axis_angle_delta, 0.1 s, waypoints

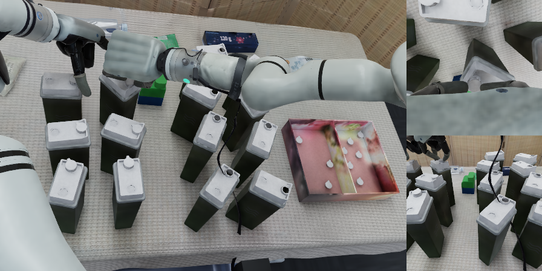R 487 116 211, 9 -2 -100, 33 94 1, 15, tips -11 100 114, -29 113 142, -31 81 89, -41 86 70, -56 84 59. L 480 179 221, -54 -44 -72, 82 -46 -34, 94, tips -11 71 140, -2 152 148, 13 80 96, 28 85 79, 41 88 64. Camera -5 199 853, 47 -28 -83, -14 -96 25

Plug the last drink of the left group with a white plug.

right position: -0.2 -0.2 -0.7; rotation: -0.66 0.75 0.06 0.3; gripper: 0.1; thumb: 0.0 0.0 0.1; index: 0.0 0.0 0.0; little: 0.0 0.0 0.0
left position: -0.2 0.2 -0.3; rotation: 0.76 0.17 -0.63 0.6; gripper: 9.4; index: 0.0 0.0 0.0; little: 0.0 0.0 0.0
